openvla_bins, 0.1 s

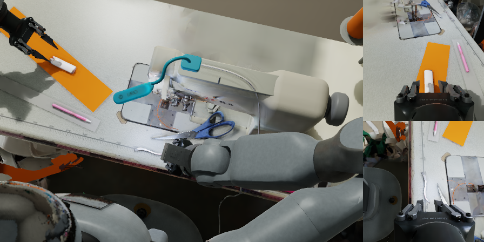R -41 88 1220, -37 -2 93, 29 -95 9, 25. L -371 -192 1289, 60 48 64, -46 86 -22, 42. Camera 1267, 0 -25 -97

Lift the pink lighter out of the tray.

149 133 124 126 129 128 62 128 128 128 128 128 128 106
